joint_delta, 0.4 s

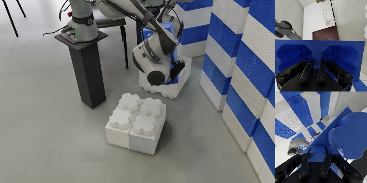R joints -29 60 23 -83 30 84 -19, 519 -202 619, -52 81 -28, -35 -49 -80, 55. L joints -4 72 -16 -121 -125 80 -59, 423 -106 533, 47 -84 26, 31 -11 -94, 26. Camera 1208 -1091 1353, -53 52 -67, 72 69 -4

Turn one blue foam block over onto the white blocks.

R502504499505501497501460 L499502499501497501495538
